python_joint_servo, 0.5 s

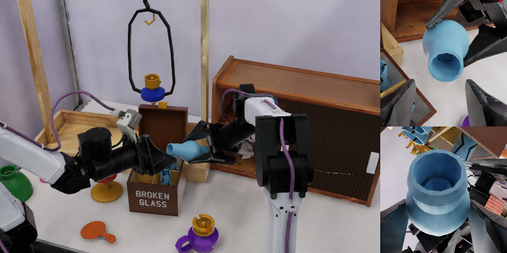R joints 22 107 89 -49 -40 80, 330 -21 195, 2 72 -70, -75 -45 -49, 59. L joints -48 72 24 47 -12 -20, 278 34 202, 81 -58 -3, -54 -77 34, 49. Camera -545 -301 884, 79 26 -55, 31 -95 0
right.servo_j([0.384, 1.861, 1.545, -0.850, -0.703, 1.397])
right.gripper.move(0.059)
left.servo_j([-0.842, 1.253, 0.415, 0.817, -0.215, -0.341])
left.gripper.move(0.049)

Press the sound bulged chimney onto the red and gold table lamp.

right.servo_j([0.382, 1.866, 1.559, -0.862, -0.701, 1.388])
right.gripper.move(0.044)
left.servo_j([-0.832, 1.333, 0.492, 0.861, -0.199, -0.328])
